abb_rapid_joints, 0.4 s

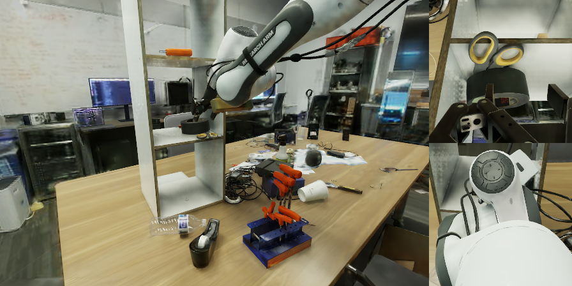R joints -2 9 -1 -116 -17 168 21, 736 -20 398, 67 -9 -74, 14 99 0, 66. Camera 91 430 519, 76 -59 -27, -61 -79 -1
MoveAbsJ [-1.9,8.8,-0.5,-116.4,-17.0,167.6,20.9], vmax, fine, tool0;
g_MoveTo 65.9;

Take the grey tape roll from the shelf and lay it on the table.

MoveAbsJ [1.0,14.1,-3.4,-111.0,-22.1,170.9,26.2], vmax, fine, tool0;
g_MoveTo 65.7;
